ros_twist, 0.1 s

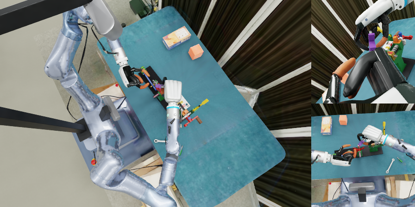R 366 -5 300, -39 71 -58, 55 69 48, 14, tips -34 96 110, -57 110 137, -43 77 79, -57 76 66, -73 78 56. L 312 51 333, 85 -47 -24, -52 -67 -53, 30, tips 14 93 121, 35 124 141, 30 83 80, 44 81 69, 59 84 56. Camera 197 -224 1051, 12 20 -97, 87 -50 0

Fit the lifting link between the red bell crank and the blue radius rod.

right_twist: {linear: {x: 0.000, y: 0.000, z: 0.000}, angular: {x: 0.00, y: 0.00, z: 0.00}}
right_gripper: {position: 0.000}
right_thumb: {thumb_x: 0.000, thumb_y: 0.000, thumb_z: 0.000}
right_index: {index_x: 0.000, index_y: 0.000, index_z: 0.000}
right_middle: {middle_x: 0.000, middle_y: 0.000, middle_z: 0.000}
right_ring: {ring_x: 0.000, ring_y: 0.000, ring_z: 0.000}
right_little: {little_x: 0.000, little_y: 0.000, little_z: 0.000}
left_twist: {linear: {x: 0.004, y: -0.062, z: -0.019}, angular: {x: -0.10, y: 0.19, z: 0.07}}
left_gripper: {position: 0.027}
left_thumb: {thumb_x: 0.000, thumb_y: 0.000, thumb_z: 0.000}
left_index: {index_x: 0.000, index_y: 0.000, index_z: 0.000}
left_middle: {middle_x: 0.000, middle_y: 0.000, middle_z: 0.000}
left_ring: {ring_x: 0.000, ring_y: 0.000, ring_z: 0.000}
left_little: {little_x: 0.000, little_y: 0.000, little_z: 0.000}
